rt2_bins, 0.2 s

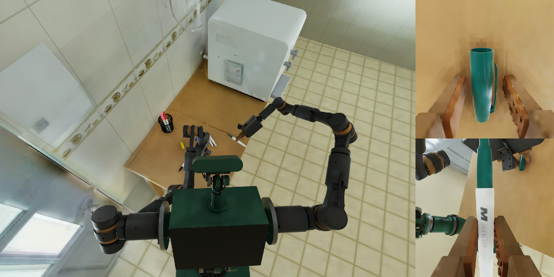R 441 -150 200, -40 70 -59, 73 -14 -66, 10. L 446 45 12, 1 -1 -100, -91 42 -1, 26. Camera -119 46 1204, 49 -3 -87, -5 -100 1

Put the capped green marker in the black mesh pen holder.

0 128 128 128 128 128 128 255 128 128 129 128 129 128 255
